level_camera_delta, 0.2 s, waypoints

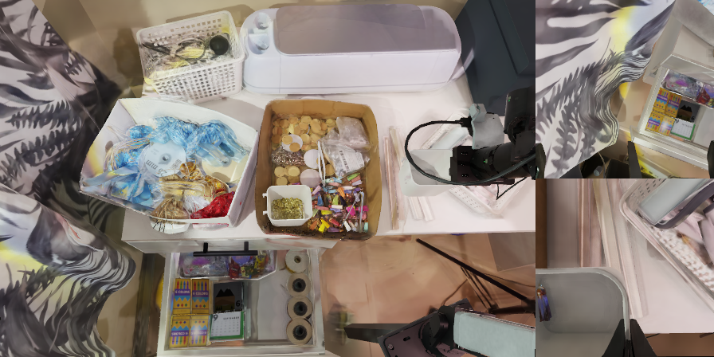R 368 616 276, -6 95 30, 100 7 0, 2. L -392 459 -16, -18 88 44, 92 0 39, 98. Camera 776, 0 92 39, 100 0 0

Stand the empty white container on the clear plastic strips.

R513526495502497502498
